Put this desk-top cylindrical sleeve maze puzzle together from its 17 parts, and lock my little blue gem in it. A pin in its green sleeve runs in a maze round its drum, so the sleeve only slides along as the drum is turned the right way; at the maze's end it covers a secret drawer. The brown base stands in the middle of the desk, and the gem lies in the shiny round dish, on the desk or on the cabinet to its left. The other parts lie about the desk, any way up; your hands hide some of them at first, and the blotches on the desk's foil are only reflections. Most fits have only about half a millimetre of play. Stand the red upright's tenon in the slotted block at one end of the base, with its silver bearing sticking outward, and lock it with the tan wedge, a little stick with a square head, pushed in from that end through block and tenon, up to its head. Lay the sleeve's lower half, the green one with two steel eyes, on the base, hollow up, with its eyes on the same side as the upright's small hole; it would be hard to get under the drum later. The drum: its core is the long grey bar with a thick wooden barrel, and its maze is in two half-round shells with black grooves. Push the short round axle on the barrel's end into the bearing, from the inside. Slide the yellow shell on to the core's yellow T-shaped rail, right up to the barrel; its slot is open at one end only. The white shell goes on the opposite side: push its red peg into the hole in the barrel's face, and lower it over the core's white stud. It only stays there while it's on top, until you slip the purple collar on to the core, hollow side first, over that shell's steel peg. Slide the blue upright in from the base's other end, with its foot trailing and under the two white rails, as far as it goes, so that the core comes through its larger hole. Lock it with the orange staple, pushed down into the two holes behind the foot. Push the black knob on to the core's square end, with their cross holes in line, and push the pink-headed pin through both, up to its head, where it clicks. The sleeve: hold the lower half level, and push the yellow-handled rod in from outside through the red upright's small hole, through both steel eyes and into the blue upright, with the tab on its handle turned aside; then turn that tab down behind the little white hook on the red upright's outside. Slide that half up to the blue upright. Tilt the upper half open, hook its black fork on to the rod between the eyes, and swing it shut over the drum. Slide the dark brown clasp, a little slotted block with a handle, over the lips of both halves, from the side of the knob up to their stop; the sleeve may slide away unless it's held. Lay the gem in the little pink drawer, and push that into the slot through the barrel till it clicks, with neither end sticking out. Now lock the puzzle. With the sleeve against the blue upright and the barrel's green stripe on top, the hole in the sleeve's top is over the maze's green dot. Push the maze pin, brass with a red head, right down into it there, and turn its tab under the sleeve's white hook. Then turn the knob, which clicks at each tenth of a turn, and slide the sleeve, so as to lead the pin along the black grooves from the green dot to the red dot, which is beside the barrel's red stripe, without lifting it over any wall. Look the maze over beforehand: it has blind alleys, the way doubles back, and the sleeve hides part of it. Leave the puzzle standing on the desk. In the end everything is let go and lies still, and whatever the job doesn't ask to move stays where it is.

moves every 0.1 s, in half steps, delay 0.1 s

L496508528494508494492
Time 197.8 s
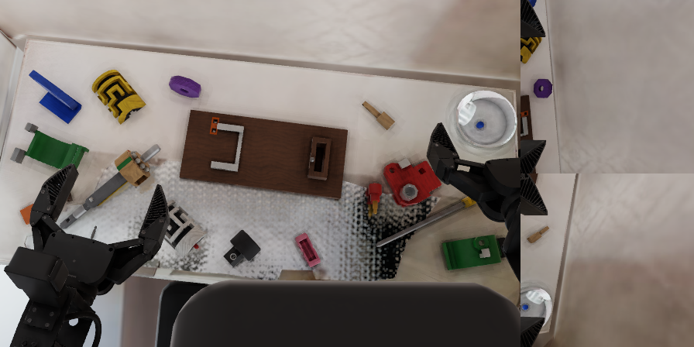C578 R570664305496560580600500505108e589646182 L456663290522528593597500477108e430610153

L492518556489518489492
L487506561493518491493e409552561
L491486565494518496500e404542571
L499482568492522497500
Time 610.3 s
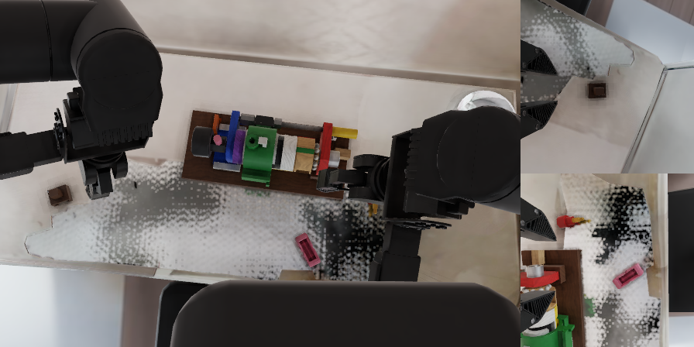C578 R528688284482598513403480513060e591555274 L433695290463592492470496595031e409589285

L466502497493496509500
L468504495493496509500e513482509
L474504494495498508500e519476512
L476500500497500508500
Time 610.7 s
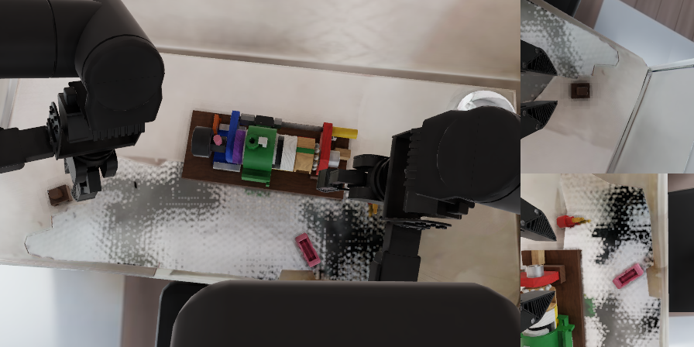C578 R528688284482598513403480513060e591555274 L428696288458590487468499595031e410587286

L480500498498498506500
L484502499498498504500
L484502499496498504500e521474512
L484504497496498506500e527468514
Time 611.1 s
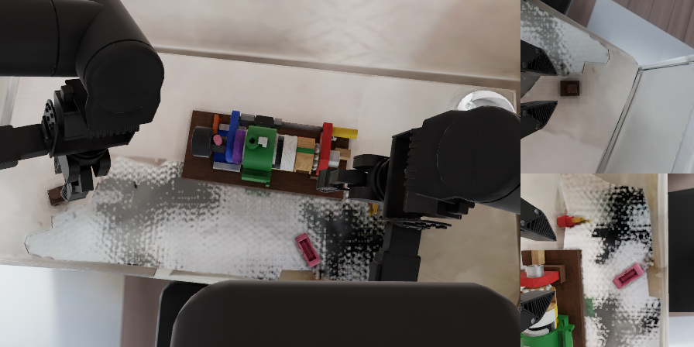C578 R528688284482598513403480513060e591555274 L424697288456588484467501594031e412585287

L484498505500500506500
L490498501
Le506490502
Le506490502
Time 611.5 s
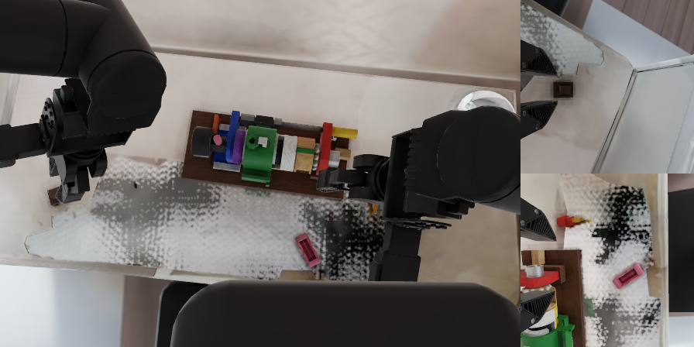C578 R528688284482598513403480513060e591555274 L422697287454587482466501594031e415582289

hold
hold
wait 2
L490520495
L483534493
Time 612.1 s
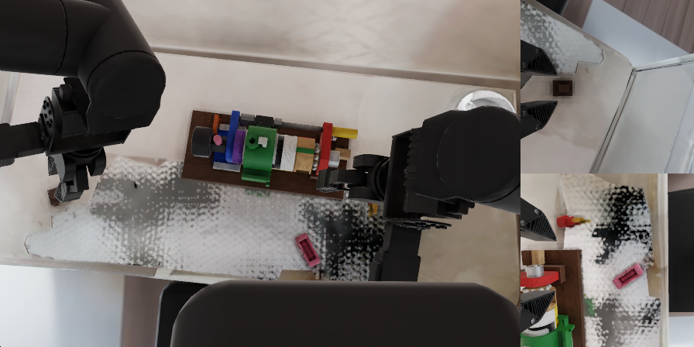C578 R528688284482598513403480513060e591555274 L422697288454587483467501594031e416581289

L477536486500500500500
L485524491e510496505
L489520493e515492507
L486514499
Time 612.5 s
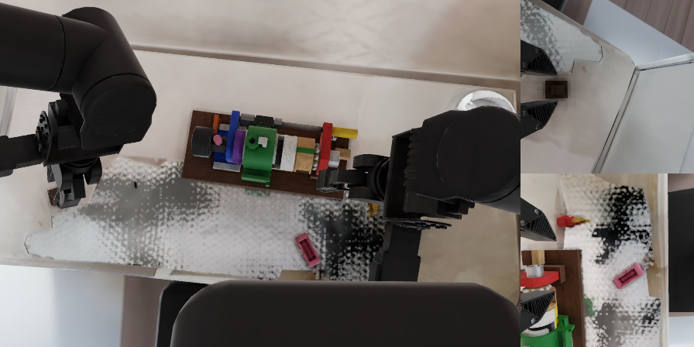C578 R528688284482598513403480513060e591555274 L419703286454587483467500594031e415583289

L486516497
L492512495
L492512495
L492512497
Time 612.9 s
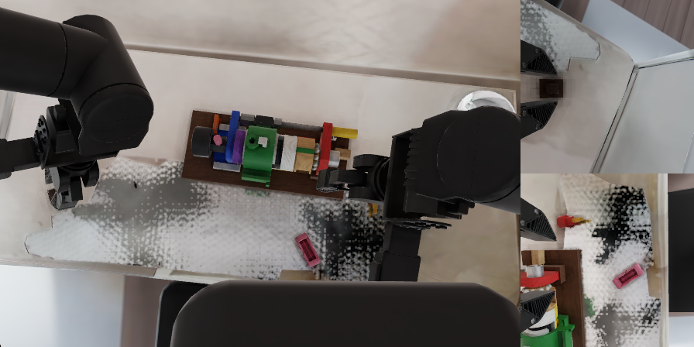C578 R528688284482598513403480513060e591555274 L417706286454587484467500594031e416583290

L490514495e508502503
L492514495e508502505
L492508499
L496504502
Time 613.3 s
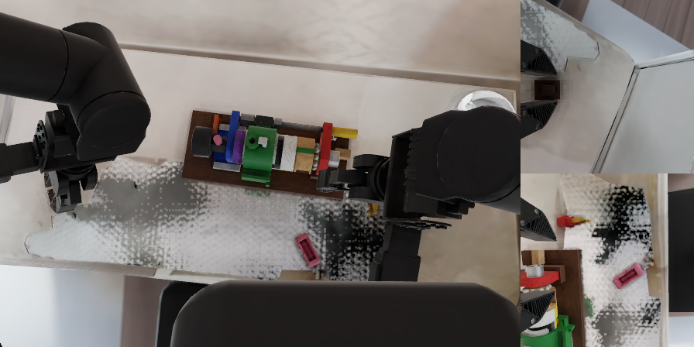C578 R528688284482598513403480513060e591555274 L416708285454587484467500594031e417584290

hold
L498502500500500502469
L498502500500500502469
L498500498500500500479
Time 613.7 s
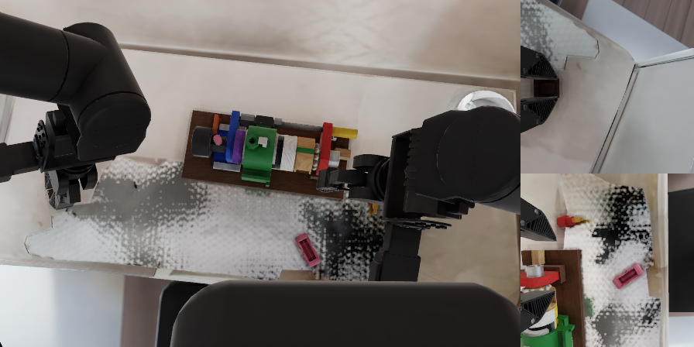C578 R528688284482598513403480513060e591555274 L416708286453587484467500594011e417584290

L498500498500500500490
L498500500500500500490
L500500502500500500490
hold
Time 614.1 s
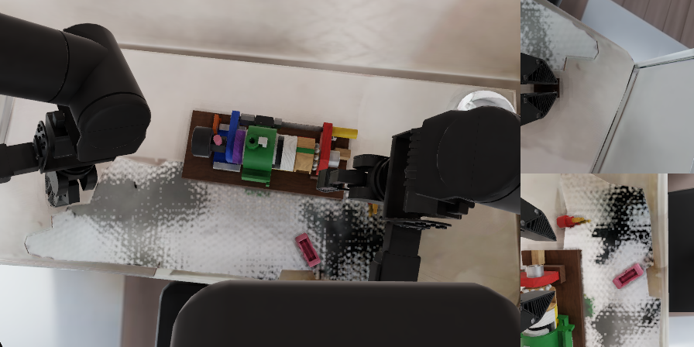C578 R528688284482598513403480513060e591555274 L416708285454587484467500594011e417584290

hold
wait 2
L506454502
L512406503
L541422509511502491490
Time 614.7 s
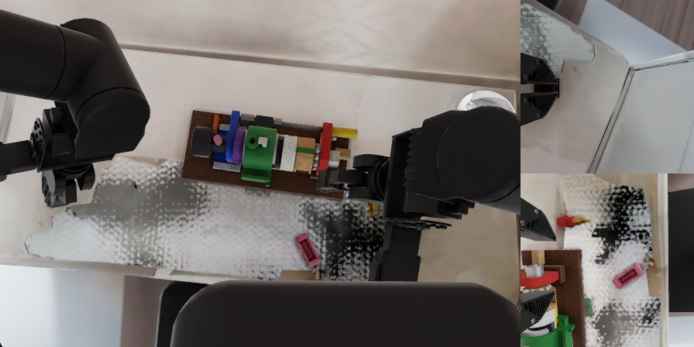C578 R528688284482598513403480513060e591555274 L416703285453587482467501594011e416581289

L564460507518504481490
L565478495514504481490
L566486497516504479490
L572494498518504477490
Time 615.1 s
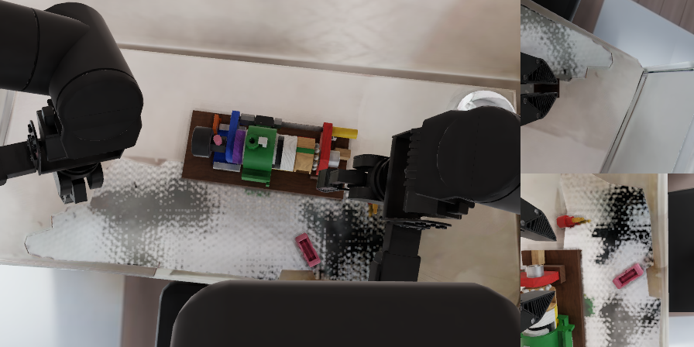C578 R528688284482598513403480513060e591555274 L427694286463592493469495595012e412573286

L567498493514504479490
L567498493514504479490
L573496494518504479490
L567496491516504481490
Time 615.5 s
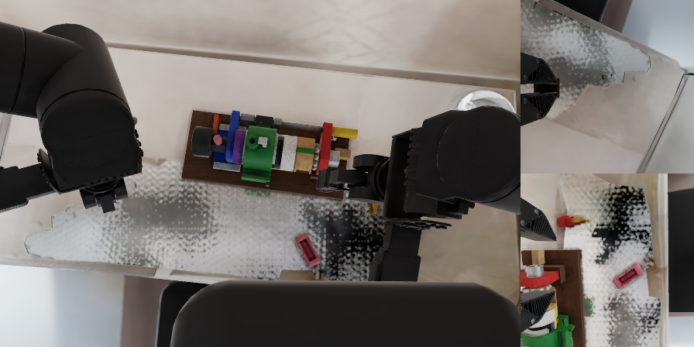C578 R528688284482598513403480513060e591555274 L441693286477597506470488595012e408572284

L567498489514504479490
L571498492516504477490
L567498489514504479490
L567498489514504481490
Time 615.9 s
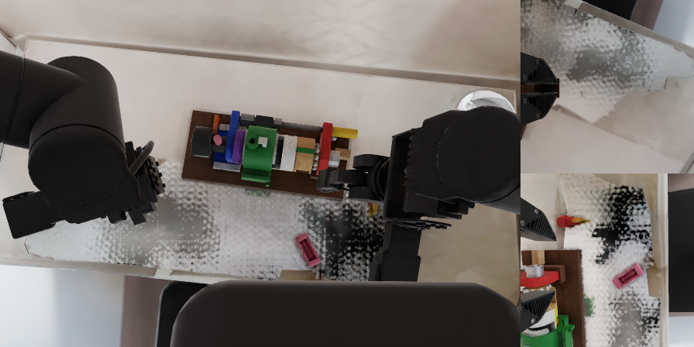C578 R528688284482598513403480513060e591555274 L457693285493598519471480594012e406575283

L571498492516504479490
L565500489514504479490
L561500489516498477490
L563498491520492474490
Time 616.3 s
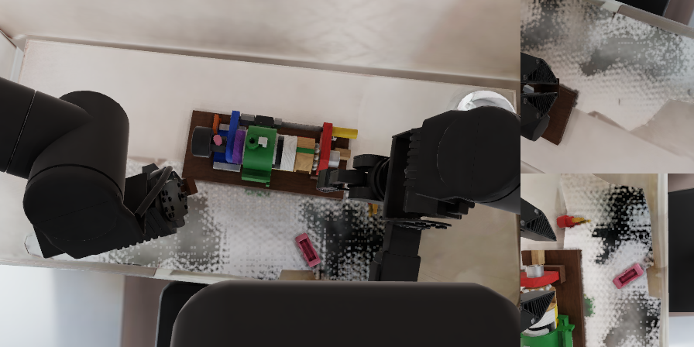C578 R528688284482598513403480513060e591555274 L469692285506595530469474591012e405579283

L547498488518484473490
L531500488514478473490
L517502489512474475490
L509504489510472477490
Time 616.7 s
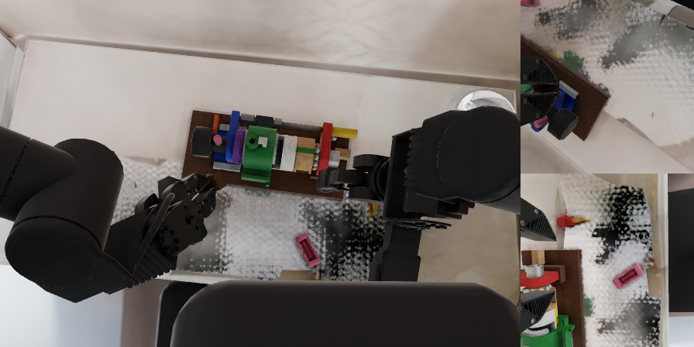C578 R528688284482598513403480513060e591555274 L479691286520587545453468582012e401588279

L507504489510472479490
L507504491510472479490
L507504491510472477490e479554462
L505504490510470477490e485556465
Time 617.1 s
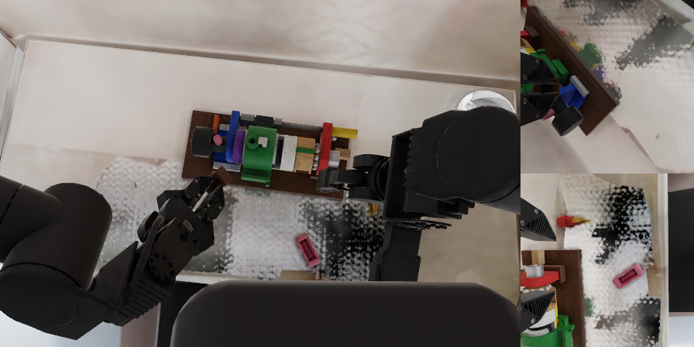C578 R528688284482598513403480513060e591555274 L481690286524578558433470568012e396598273

L505504492510470477490
L507504493510472479490
L504506494510472479490
L506504494512472477490
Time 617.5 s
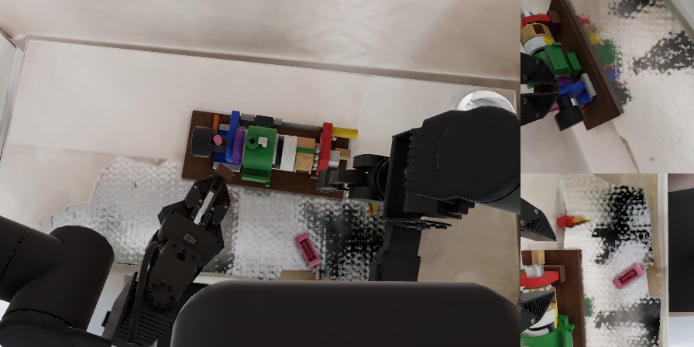C578 R528688284482598513403480513060e591555274 L483689287523568570416478549012e395609268

L504506494512470477490
L507506493510472479490
L508506495510472479490
L508504497512472477490e521566460
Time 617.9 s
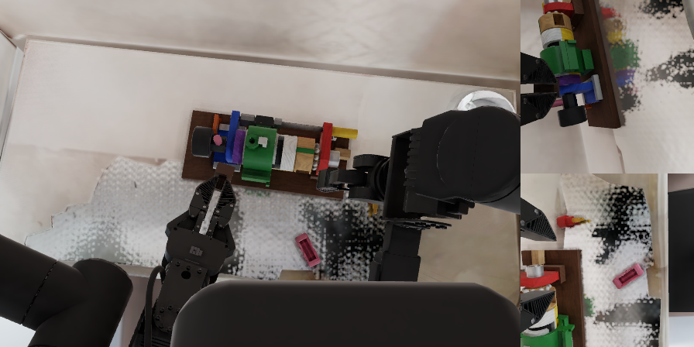C578 R528688284482598513403480513060e591555274 L484688287518557580405489529012e399620264

L508522497509478483490e516560453
L502538498503484488490
L500532500503488492490
L500524502502494496490
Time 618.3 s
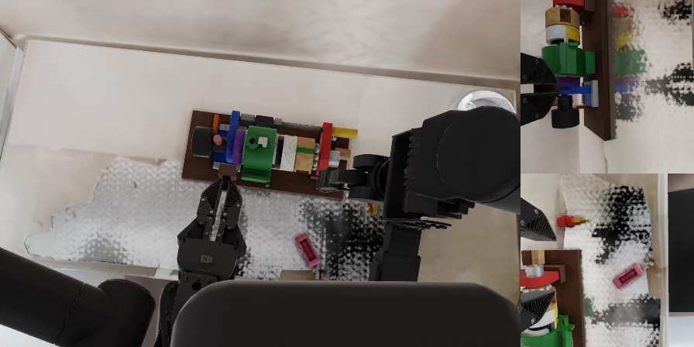C578 R528688284482598513403480513060e591555274 L485692287513550586401499515012e402631257

L500522500e494514471
L498518502e490512469
L494518500
L496516502
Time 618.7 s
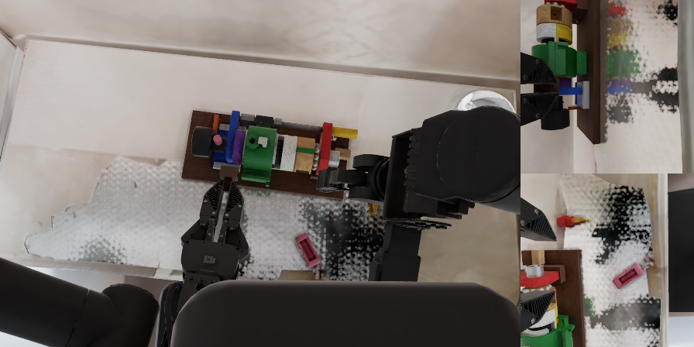C578 R528688284482598513403480513060e591555274 L486696288512549586401500514012e403634253

L500516502
L500514500e496508480
L500506500e493506481
L494504498
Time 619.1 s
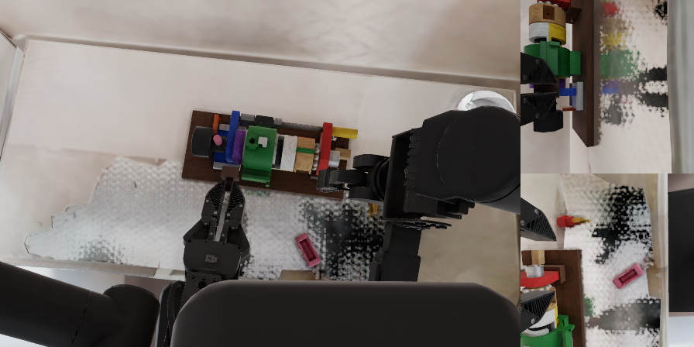C578 R528688284482598513403480513060e591555274 L486699288512549586401500514012e403635251

hold
hold
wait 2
R471506508496498504460
R443512515491498507460
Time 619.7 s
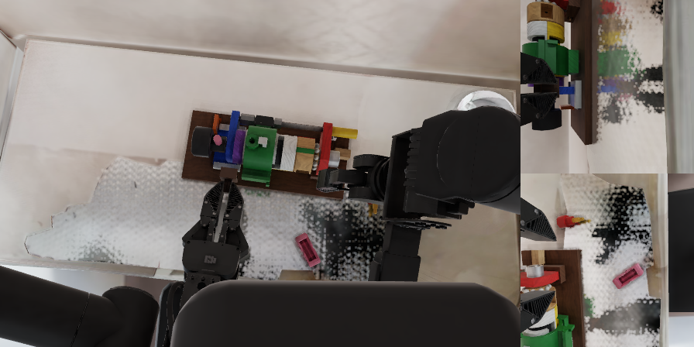C578 R528688285482598512403480513056e591556275 L486699288512549586401500514012e402635251

R436512519491498509460
R438516517491498509467
R443520515491498507479
R455516512494498506491
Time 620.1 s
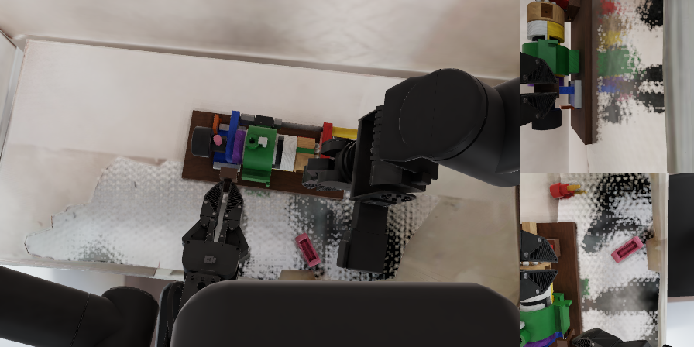C578 R515692288476597505404475514000e586562279 L486699288512549586401500514012e402635250

R469520506
R480526504e497538510
R482526501e503540508
R488514501
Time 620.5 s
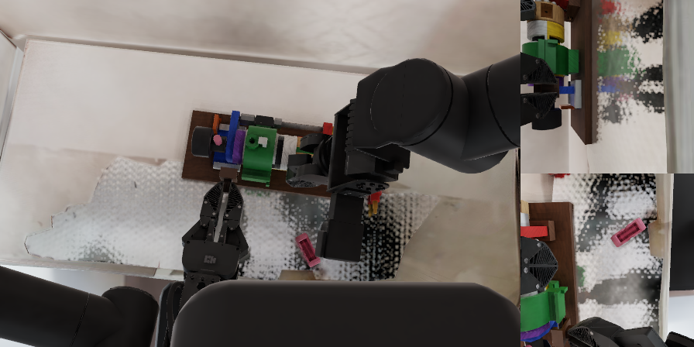C578 R510696289475597503404475513000e583567281 L486699288512549586401500514012e402635250

R492512501
R496514504
R494516502
R496514502e510526501
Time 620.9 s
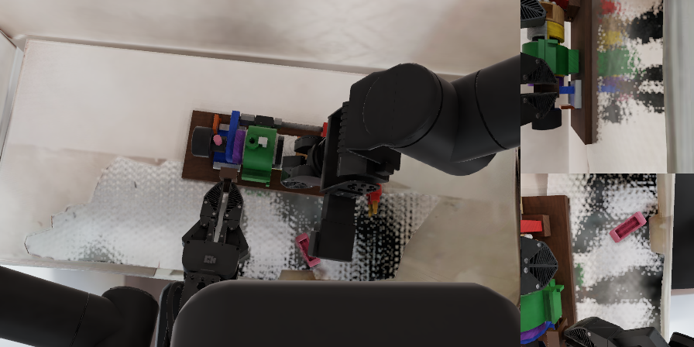C578 R509698289475597503404474513000e583571282 L486699288512549586401500514012e402635250

R496514502e514528499
R494514502
R494510502
R498506502
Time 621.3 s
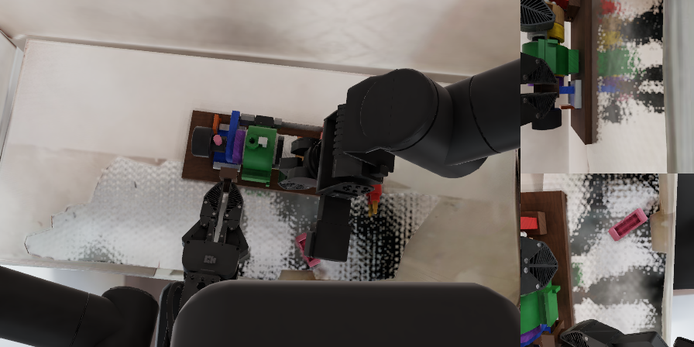C578 R508701289475597503404474513000e584575283 L486699288512549586401500514012e402635250

hold
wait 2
R496500502 L502500500500500502490
R494498502500498502500 L504500500
R492498501 L508500501
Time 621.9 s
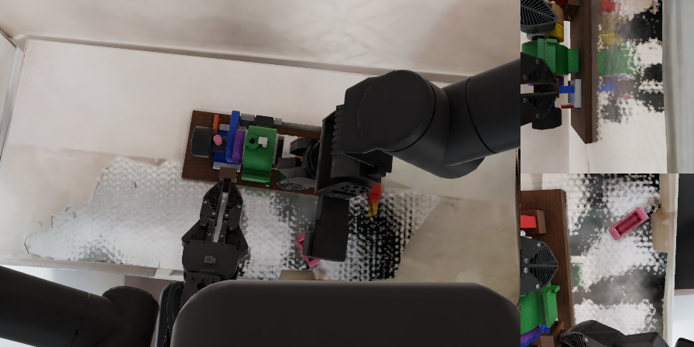C578 R507702289474597503404474513000e583576283 L485699288512549586401500514012e402635250

R494498504 L508500501
R496500502e512514497 L510500499e499508486
Re516516495 L510500499e499510482
L512500495
